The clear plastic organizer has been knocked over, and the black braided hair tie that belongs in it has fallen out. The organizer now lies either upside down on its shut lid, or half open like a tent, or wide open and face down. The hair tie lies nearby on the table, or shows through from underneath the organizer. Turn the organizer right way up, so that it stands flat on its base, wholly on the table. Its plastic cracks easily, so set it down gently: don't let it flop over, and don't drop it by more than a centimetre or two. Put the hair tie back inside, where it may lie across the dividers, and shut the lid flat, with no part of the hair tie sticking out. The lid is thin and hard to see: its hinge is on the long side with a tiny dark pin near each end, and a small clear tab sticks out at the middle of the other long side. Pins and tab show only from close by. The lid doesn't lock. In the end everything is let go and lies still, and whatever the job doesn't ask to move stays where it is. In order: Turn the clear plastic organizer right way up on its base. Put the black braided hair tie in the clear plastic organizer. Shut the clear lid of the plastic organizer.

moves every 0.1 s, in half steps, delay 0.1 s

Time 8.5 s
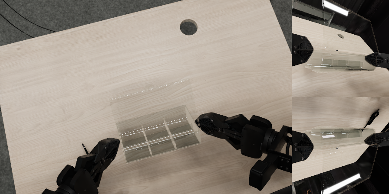C575 R533718297418543538492426567000e633636230 L485718285550543575527575439000e427634180

R487522471504496503500 L529526475505506497500
R491524462 L532528467
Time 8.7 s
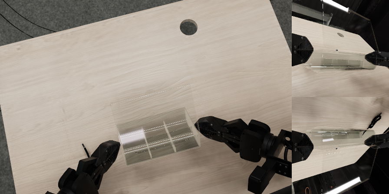C575 R533721296418542539492424565000e631637230 L485721284551541576526576441000e428635180

R492532456 L533532463
R492536456 L531534463
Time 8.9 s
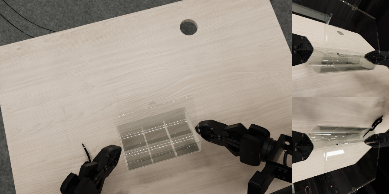C575 R534724293418542539492424565000e630638230 L486725280551541576526576441000e430636180

R490528468 L529526473
R488516479 L528518483
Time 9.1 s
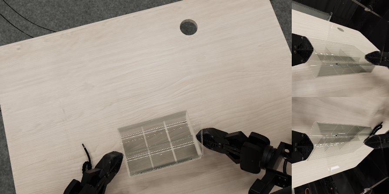C575 R534728290418542538492425565000e629639229 L487729278551542575526576440000e431638180

R490504488 L520504489
R492498490 L514498490
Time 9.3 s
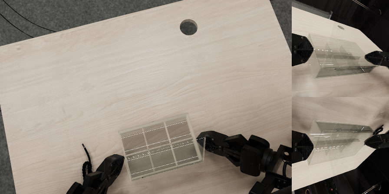C575 R535729289418542538492424565000e629639230 L487730277551541575526576440000e431638181

R503494496 L502494490
R514492501 L490492488
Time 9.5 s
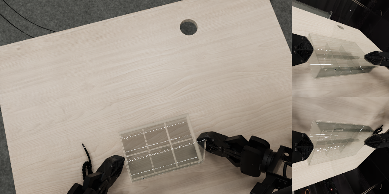C575 R535729288417541538492425565000e629639230 L487729276552541575526576440000e431638181

R529482509 L474484487
R540476515 L458478486
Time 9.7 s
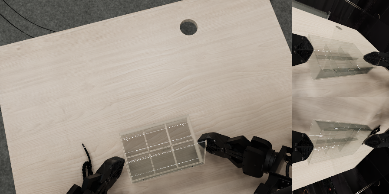C575 R536728289416541537492425565000e630638230 L486728275553540575527576440000e430637181

R536456513487500496500 L465468492493486495500
R530444505471500493500 L479464494486474489500
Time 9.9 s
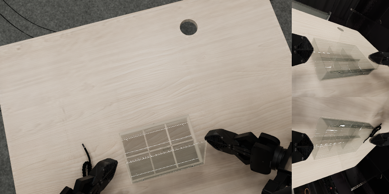C575 R541724290417544535491428569000e635634231 L480725275550541576530574440000e427634178

R522442502469500492500 L492464488482470487500
R519450497469500492500 L488464488482470487500
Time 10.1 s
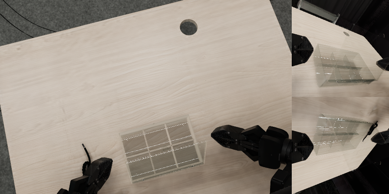C575 R544719291419550530490437577000e640629231 L479721274544543579541569440000e426630174

R512468490467500492500 L488466490482470485500
R506484487467500490500 L488470490481470484500
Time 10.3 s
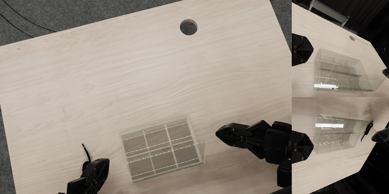C575 R545715290420556524488447584000e643624232 L478718274537546581551562441000e426627170

R501492482467500492500 L488484490480470486540
R501492484469500492500 L489494492482470487540
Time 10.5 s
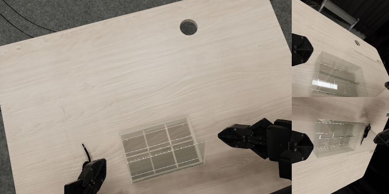C575 R545715288422561516487459590000e645622233 L476716273530550581561555443007e426626167

R503494484469500492500 L489502492482468485540
R501494484467500492500 L489504492482468485530
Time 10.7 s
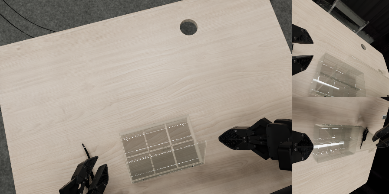C575 R546714286424565509486471595000e646621235 L475716272524554581570548447037e428625164

R500494488467500492500 L489506494482468485518
R498490491469502492500 L489506496484468485510
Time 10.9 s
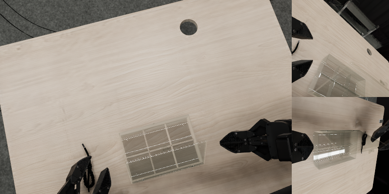C575 R546715283426568500485484598000e646620236 L474717272518558579578541452052e430626162

R498490491469502490500 L489506496484468487500
R498490489469500492500 L487508494482468487500
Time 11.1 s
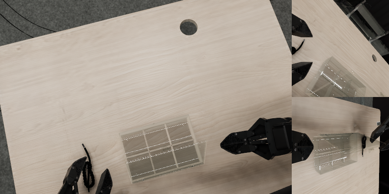C575 R546714282428569495486493599000e646620237 L473718271513561578583536458055e433627161

R496492497484500497500 L489504496482468485500
R497496504 L487504496482468485500
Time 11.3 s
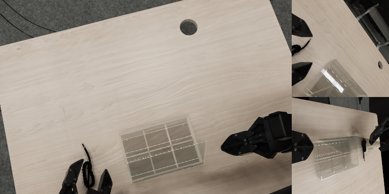C575 R546713281430570487486504599000e646621239 L471719270507567574591527467055e437628158

L486504497484468487500
L484506497484468487500
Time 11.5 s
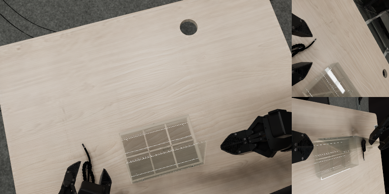C575 R546713281430570488486504599000e646621239 L470720270502572570595520477055e441630157

L486506497484468485500
L484506497484468487500
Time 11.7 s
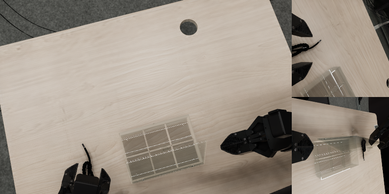C575 R546713281430570488486504599000e646621239 L469721269498576565598514487055e446633157

L490502500491480492500
L489500502491480492500
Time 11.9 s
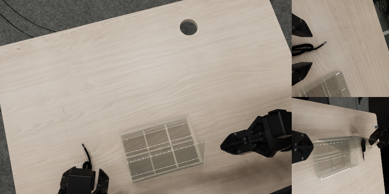C575 R546713281430570488486504599000e646621239 L468721269496578562599510494055e450635157

L487506496484474489500
L489500504491482492500
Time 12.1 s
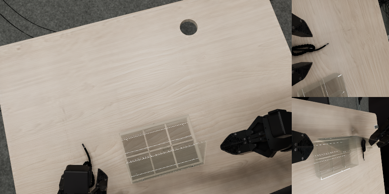C575 R546713281430570488486504599000e646621239 L467723267494583556600506502055e453637157

L487498506493480493500
L487506496486472487500
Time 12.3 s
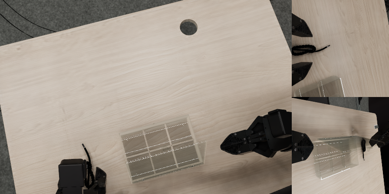C575 R546713281430570488486504599000e646621239 L466723267492584554600504508055e458639158

L489502502492480490500
L488496508498492498500
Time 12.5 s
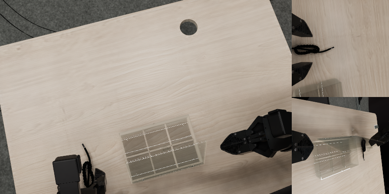C575 R546713281430570488486504599000e646621239 L465723267492586550599500516055e462641160

L496498501
hold
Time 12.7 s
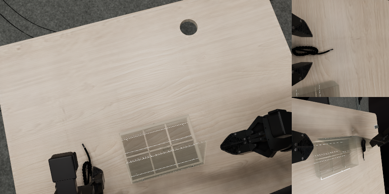C575 R546713281430570488486504599000e646621239 L465723267492587549599500517055e462641160

hold
hold
